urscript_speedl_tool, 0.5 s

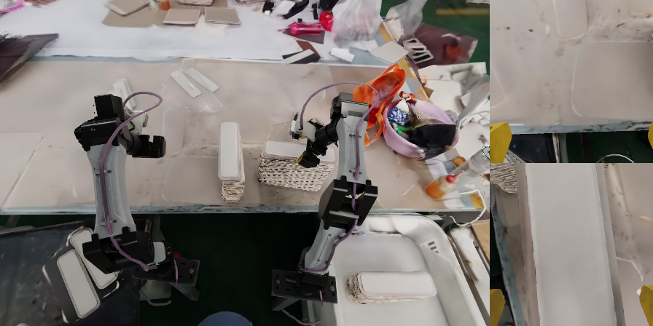R 209 690 522, -48 85 20, 21 -11 97, 94. L -290 630 468, 1 86 51, 100 0 -1, 94. Camera 923, 2 83 55, 100 -3 0

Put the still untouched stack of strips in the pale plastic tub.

speedl(in_tool([-0.040, 0.003, 0.078, 0.20, -0.09, -0.01]), a=5) # right
rq_move(0) # right
speedl(in_tool([-0.002, 0.001, -0.003, 0.00, 0.00, 0.00]), a=5) # left
rq_move(1) # left
